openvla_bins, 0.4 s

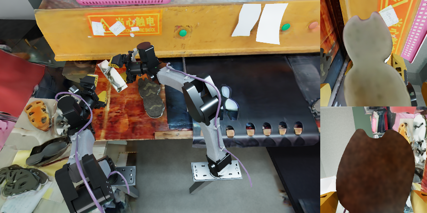R -204 -162 818, -97 6 24, 23 55 80, 72. L -256 -89 768, 29 -80 53, -9 -57 -81, 93. Camera 970, -2 -51 -86

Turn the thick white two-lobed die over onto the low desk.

128 128 128 128 127 128 84 135 126 129 131 136 121 255
